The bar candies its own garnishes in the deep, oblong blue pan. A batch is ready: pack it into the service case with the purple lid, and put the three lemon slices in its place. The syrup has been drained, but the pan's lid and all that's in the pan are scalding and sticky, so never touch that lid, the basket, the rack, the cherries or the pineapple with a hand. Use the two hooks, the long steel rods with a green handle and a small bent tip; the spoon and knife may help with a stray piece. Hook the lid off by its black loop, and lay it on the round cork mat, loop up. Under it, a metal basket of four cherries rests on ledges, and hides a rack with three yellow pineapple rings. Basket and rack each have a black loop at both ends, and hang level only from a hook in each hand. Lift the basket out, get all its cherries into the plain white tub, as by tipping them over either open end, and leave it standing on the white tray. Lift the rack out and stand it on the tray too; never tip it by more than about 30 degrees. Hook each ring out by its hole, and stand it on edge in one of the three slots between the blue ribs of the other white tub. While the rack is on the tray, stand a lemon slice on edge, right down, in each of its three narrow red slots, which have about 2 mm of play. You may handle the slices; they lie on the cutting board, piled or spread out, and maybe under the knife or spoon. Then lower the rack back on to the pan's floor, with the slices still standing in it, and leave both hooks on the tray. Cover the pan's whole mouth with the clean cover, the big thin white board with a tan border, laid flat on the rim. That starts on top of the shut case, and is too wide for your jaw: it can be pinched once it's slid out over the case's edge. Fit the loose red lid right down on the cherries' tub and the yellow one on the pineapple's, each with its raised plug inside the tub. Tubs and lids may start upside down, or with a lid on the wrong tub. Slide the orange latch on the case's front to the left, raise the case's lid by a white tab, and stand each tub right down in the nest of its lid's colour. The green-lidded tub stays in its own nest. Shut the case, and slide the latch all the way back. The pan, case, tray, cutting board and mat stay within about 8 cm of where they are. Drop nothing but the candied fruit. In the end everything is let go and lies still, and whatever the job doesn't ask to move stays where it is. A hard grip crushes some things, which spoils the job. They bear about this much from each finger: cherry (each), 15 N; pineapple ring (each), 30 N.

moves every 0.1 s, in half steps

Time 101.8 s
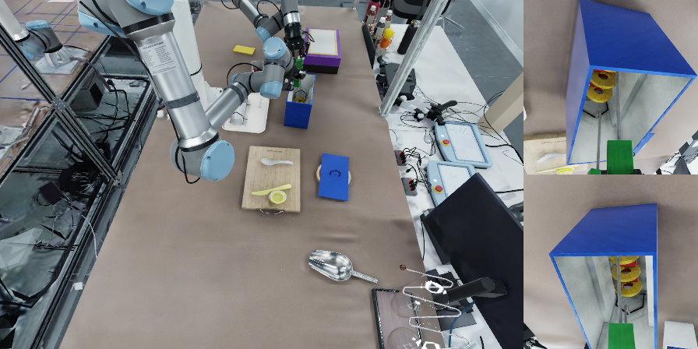C555 R539692511536578552408521533026 L544692535519567428598482509026

R500542498 L498544502
R499532492 L499532508
R498520484 L500520516
R497510476 L501512522
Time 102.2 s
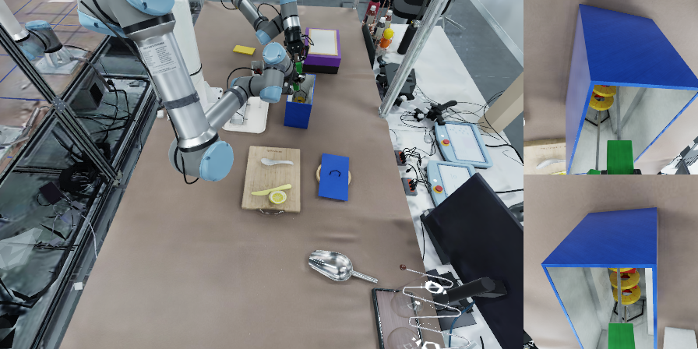C555 R538696510536578552408521533026 L544696535519567428598482509026

R496506472 L502508528
R496502470 L504504532
R496498468 L506500533
R497486474 L503488526
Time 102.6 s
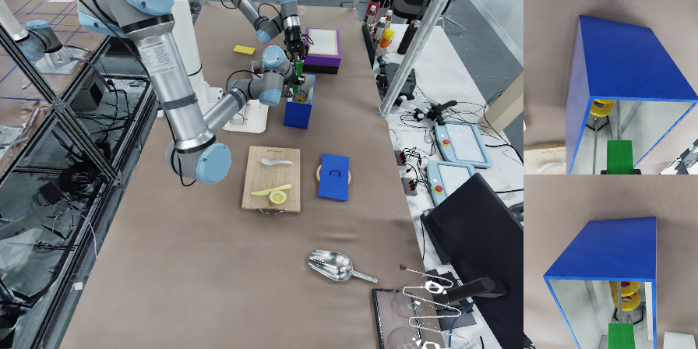C555 R538697507536578551408521533026 L545697539519567428598482509026

R500476482 L502478518
R500468488 L499468510
R501462492 L499464506
R501440496 L499440504
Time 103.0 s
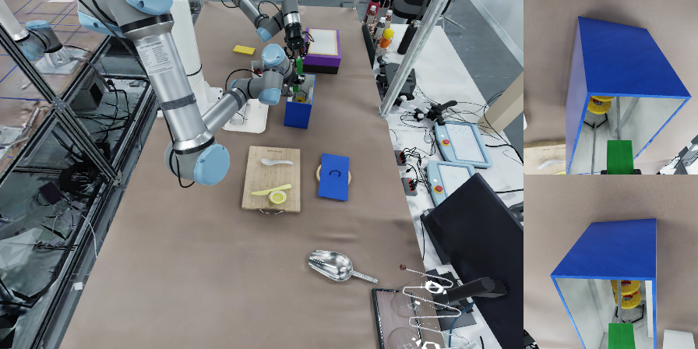C555 R537693505536578552408521533026 L545693540519567428598482509026

R501418496 L501420504
R502428498 L501430504
R502444500 L500446502
R502464500 L498468502
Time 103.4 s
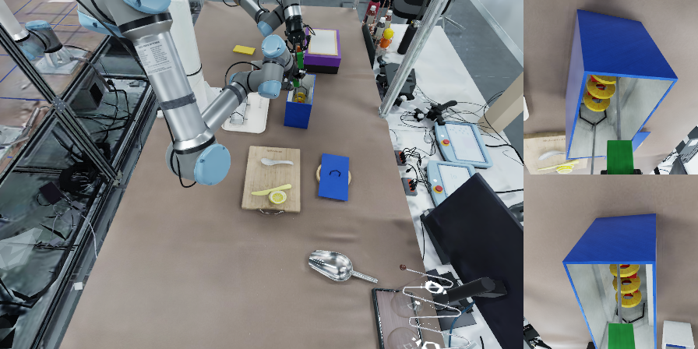C555 R537686505536578551408521533026 L545686540519567428598482509026

R502480500 L498482500
R504488499 L498490500
R504492501 L500494500
R504494501 L500496500
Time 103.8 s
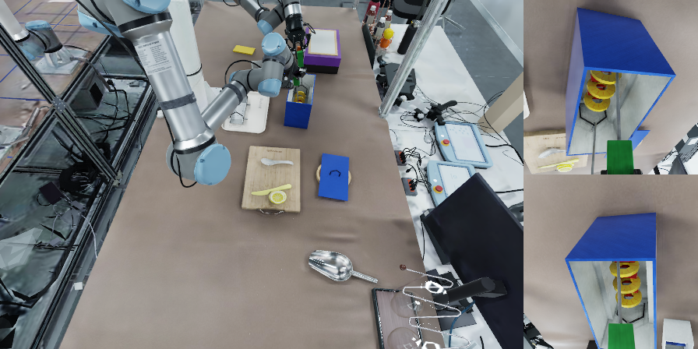C555 R537684505536578551408521533026 L545684540519567428598482509026

R502494502
R502496502
R502496500
R502496500
R502496502
R502496502
R502496500
R502496500
R502496500
R502496500
R502496502
R502496500
R502496500
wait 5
R500454502 L500454500
R500408502 L500408500
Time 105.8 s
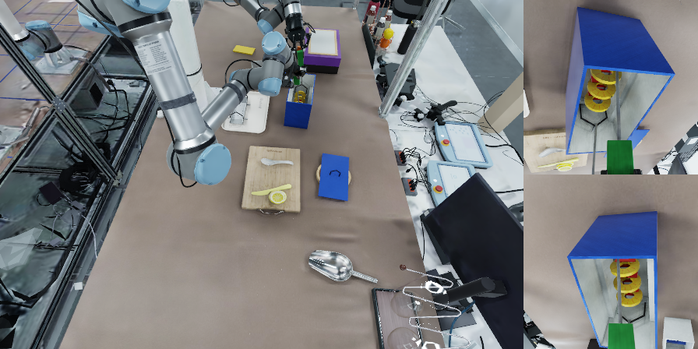C555 R538682505536578551408521533026 L545683540519567428598482509026

R500366500 L500362500
R500336500 L500334500
R498334498 L498330500
R498338498 L496334501
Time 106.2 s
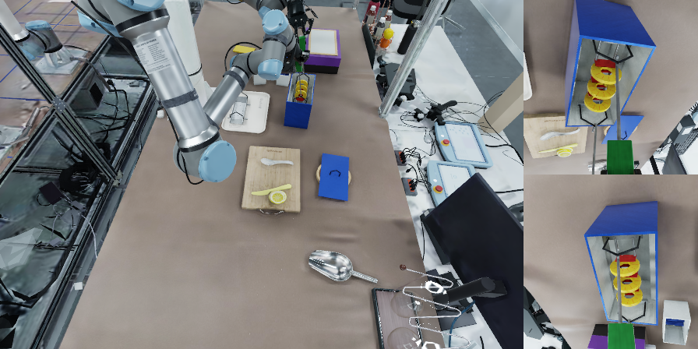C555 R538664505536578551408521533026 L545665540519567428598482509026

R494372499 L492368499
R490404497 L488402500
R482436498500498502490 L482434498
R478458499 L476456499
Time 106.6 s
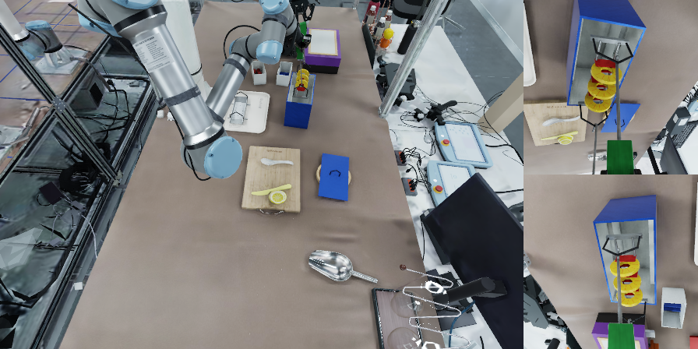C555 R537651505536578552408521533026 L544652540519567428598482509026

R469476498 L468472498
R463486497 L459482497500500502490
R457492497500498502490 L455490498
R459500497 L457498497
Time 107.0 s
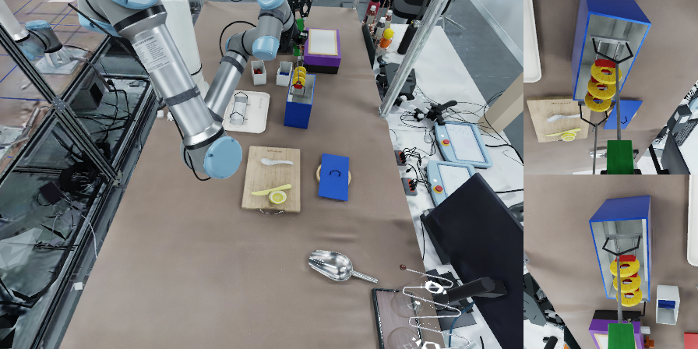C555 R533648504535578552408520532026 L540649540519567428598482509026

R457502497 L455500498
R457504497 L453502498
R455504496500498502490 L451502496500500502490
R455506496 L451502496
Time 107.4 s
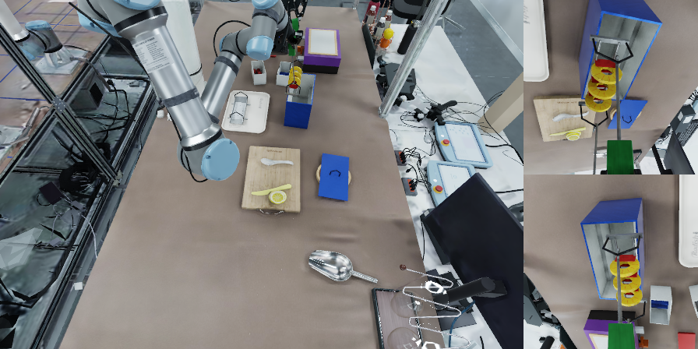C555 R528648504534578552407520532026 L534649540518567428598483509026

R455506496 L451502496502500504490
R453506496501498504490 L449502496
R453504496 L449502496
R453504496 L449502498
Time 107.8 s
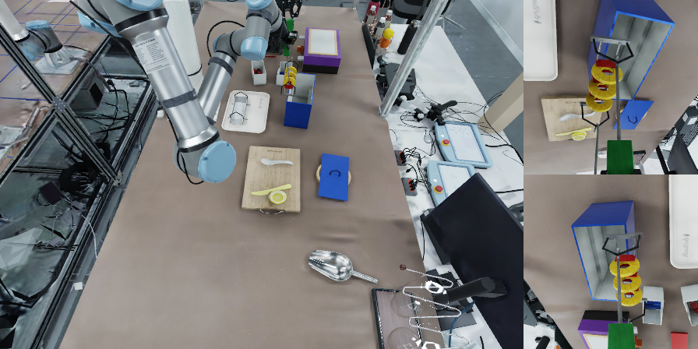C555 R523648504533578553407519531026 L529649539518568429598484509026

R453506496 L449502498
R453506496500498502490 L449502498
R453506496 L449504496500500502490
R453506496 L451504496
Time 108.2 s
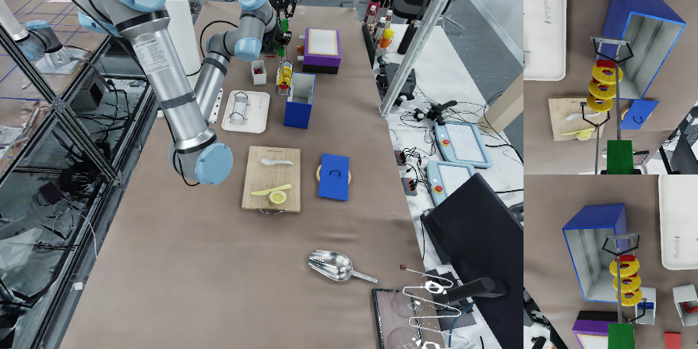C555 R518648503533578553407518530026 L524649539518568429598484509026

R455510498500498502490 L453508496
R455514498 L453510498
R459522497 L457518497
R463530497500498502490 L462526499500500502490
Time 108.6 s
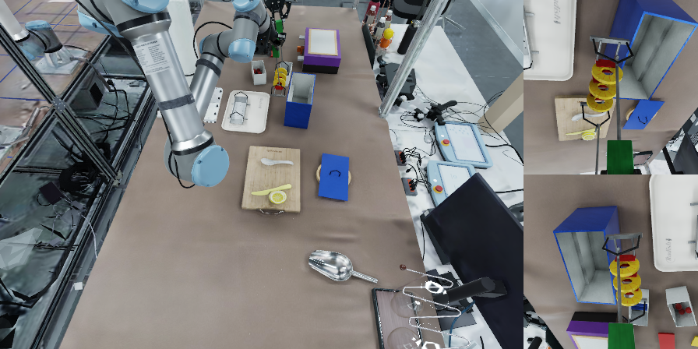C555 R513649503532578554406518530026 L518650539517568429598485509026

R466534498 L464532499
R471534498 L469532498
R474536499 L469534498
R474538499500498502490 L471536498
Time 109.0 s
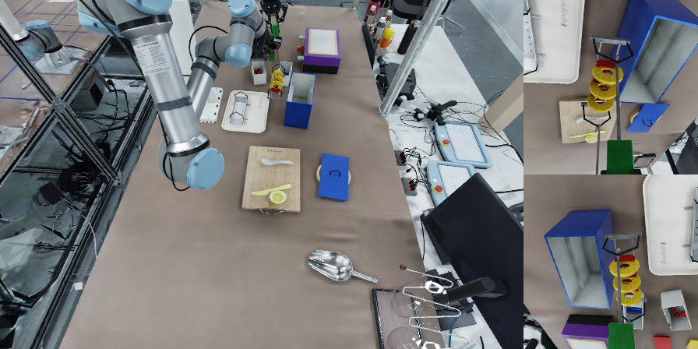C555 R509653503531578554406517529026 L514654539517569429598485509026

R474540499 L471538498500500502490
R474540499 L471538498
R474542499 L471538498
R474544499 L471540498
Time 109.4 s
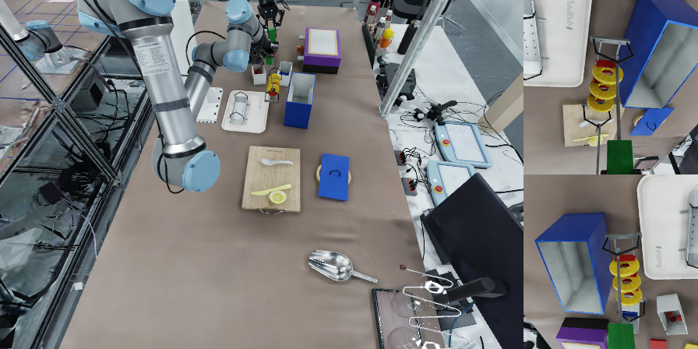C555 R506658502530578554406517529026 L511658538517569429599486509026

R472544500500498502490 L469542498
R474544499 L471540498
R473544497 L471542498500500502490
R473546497 L472542500
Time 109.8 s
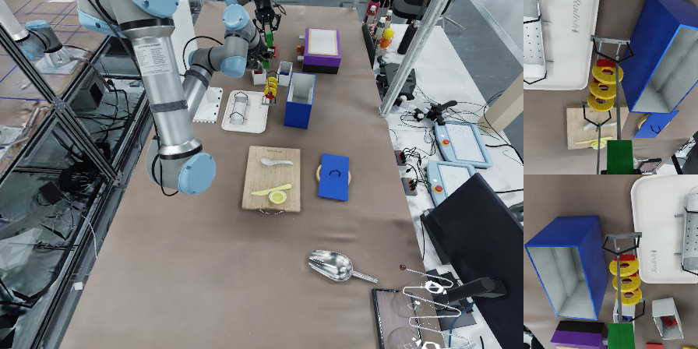C555 R503662502530578554405516528026 L508662538516569429599486509026

R473546497 L472544500
R473546497 L472544500
R473546497500500502490 L472544500
R473546497 L471544498
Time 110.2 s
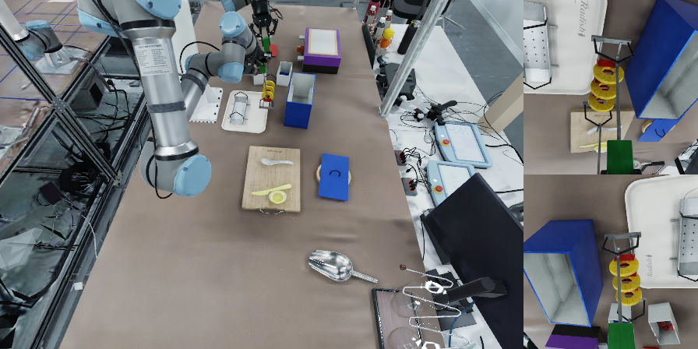C555 R500667502529578555405516528026 L505667538516569429599486509026

R473546497 L471544498500500502490
R474546499498498502490 L473544497
R474546499 L473544497
R474546499 L474544499
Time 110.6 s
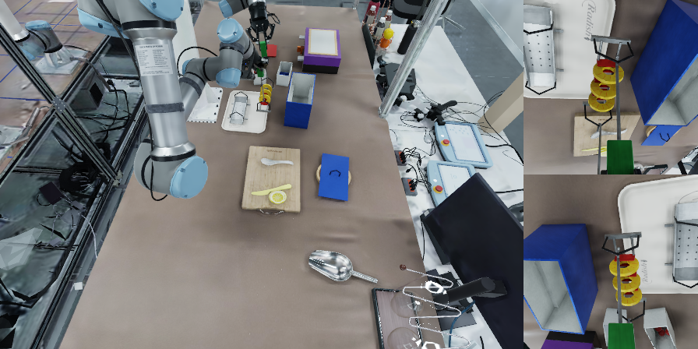C555 R497672502529579555405516527026 L501672538516569429599487509026

R473546497 L472544500
R473544497 L472542500502500502490
R479534497 L478534499
R480534499500500502490 L480532499
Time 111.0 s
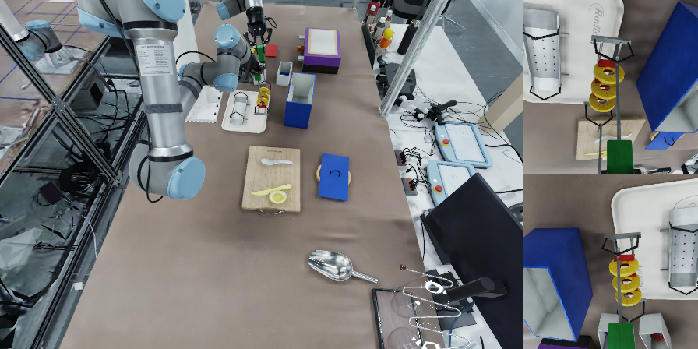C555 R494676502528579555405516527026 L498677538516569430599487509026

R482532498 L482530498
R482532498 L482530498
R482532498 L482530500
R484530498 L482528500
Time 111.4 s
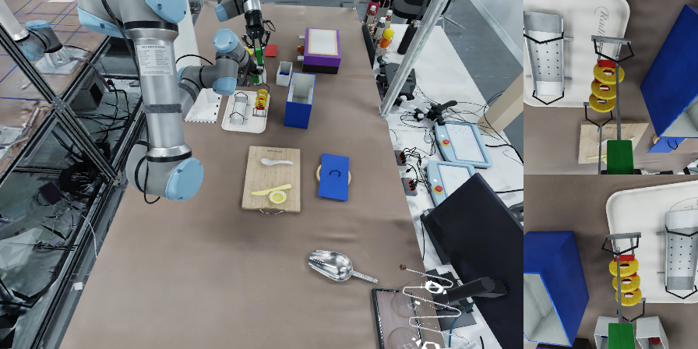C555 R492679502528579555405515527026 L496680537515570430599487509026

R484528498 L484526500
R486524498 L486522500
R488522498 L486522500
R488522498500498502490 L488520500
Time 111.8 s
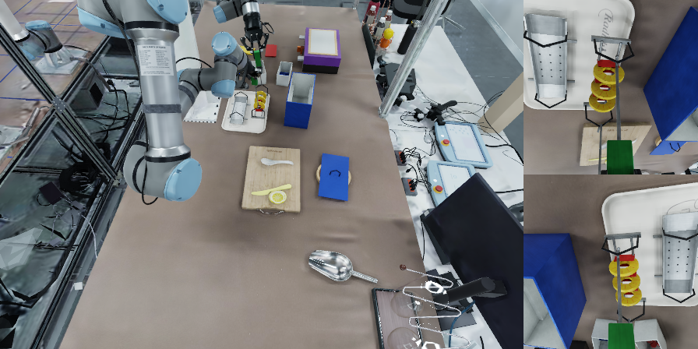C555 R490682502528579555405515527026 L495683537515570430599487509026

R490520497 L488518500
R490520499 L490518499500500502490
R490518499 L490516499
R490518499 L490516499
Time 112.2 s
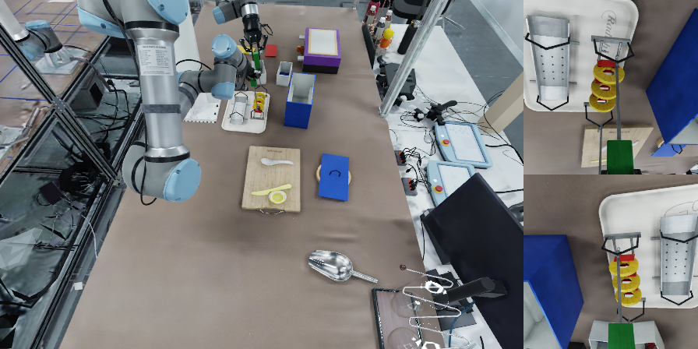C555 R490684502527579555405514526026 L494684537515570430599488509026

R490516499 L492514499
R492514499 L492512499
R492514499 L492512499
R492514499 L492512501
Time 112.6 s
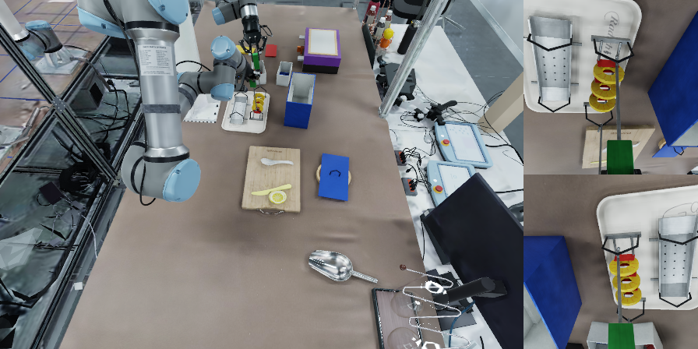C555 R489685502527579555405514526026 L493685537515570430599488509026

R492512499 L494510501
R494512499 L494510501
R494512497 L494510501
R494512497 L494510499
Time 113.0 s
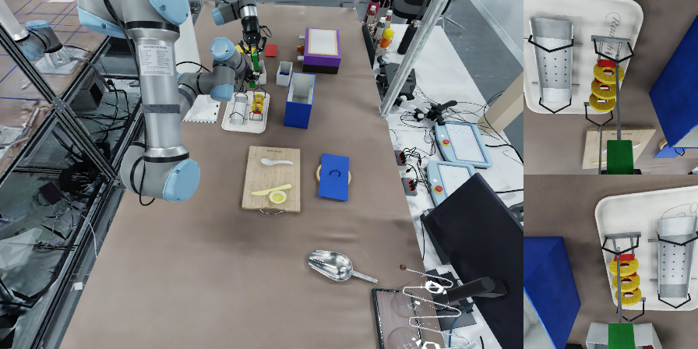C555 R488686502527579555405514526026 L492686537515570430599488509026

R494512497 L494510499
R494514499 L494512499
R494514499 L494512501
R494514499 L494512501
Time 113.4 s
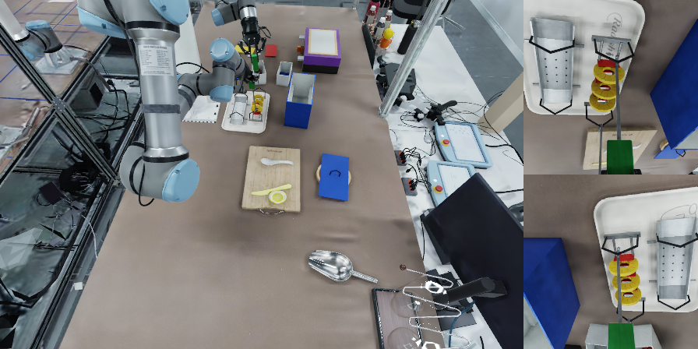C555 R488687501527579555405514526026 L492687537515570430599488509026

R494510499 L494508501
R496508499 L494506501
R496508499 L496506501
R496506499 L496504501
R498506498 L498504500
R498506498
R498506498
R498506498
R498506498
R498504498
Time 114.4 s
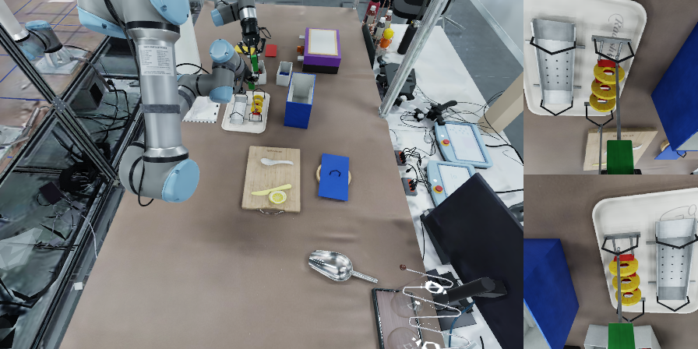C555 R487688501527579555404514526026 L491688537515570430599488509026

R498504498
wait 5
R500512500 L500510498
R500524500 L498522498
R498528498 L498528496
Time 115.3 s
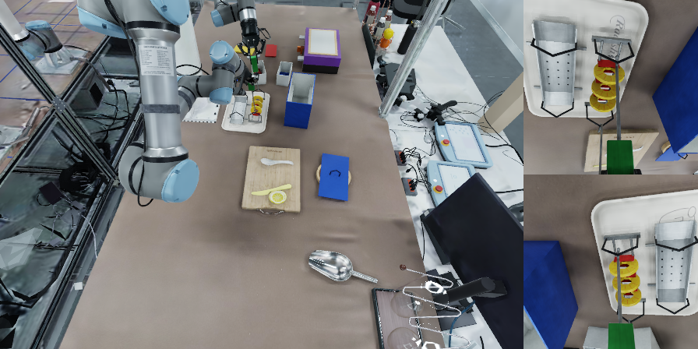C555 R487689501527579555404514526026 L491689537515570430599488509026

R498530498 L500530498
R498530500 L500530498
R500530500 L500530498
R500530500 L500530498
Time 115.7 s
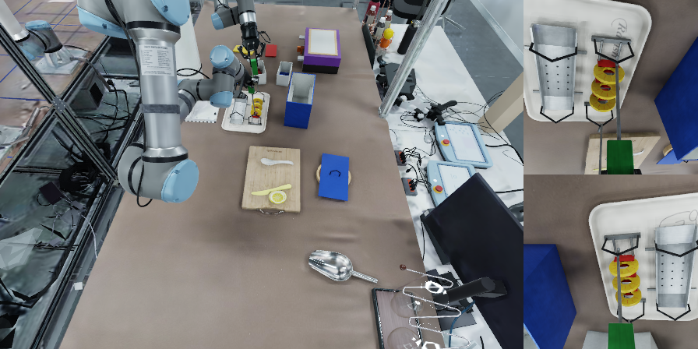C555 R487693501527579555404514526026 L491693537515570430599488509026

R500528500 L500528500
R500530500 L500530500
R502522512 L498522488
R503516524 L499516476
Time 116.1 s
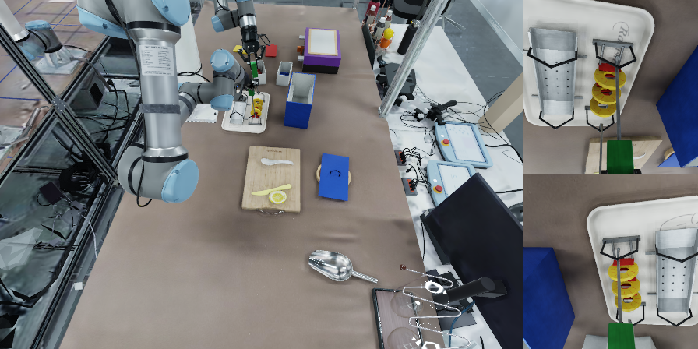C555 R487696501527579555404514526026 L491696537515570430599488509026

R505508536 L498508466
R506502544 L497502458
R504502534 L498502466
R503476524 L497476476
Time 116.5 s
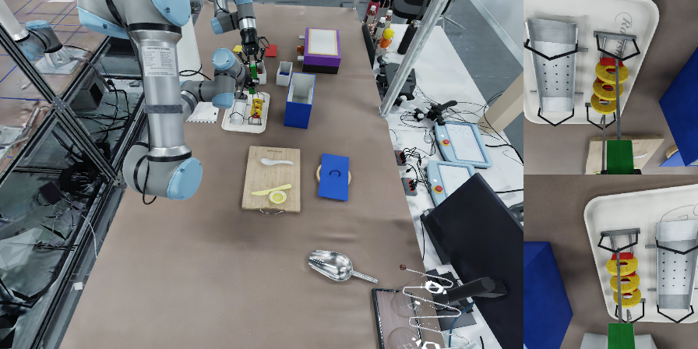C555 R487697505527579555404514526026 L490697533515570430599488509026

R502450514 L498450486
R501426508 L499426492
R501406506 L499406494
R500422502 L502422498
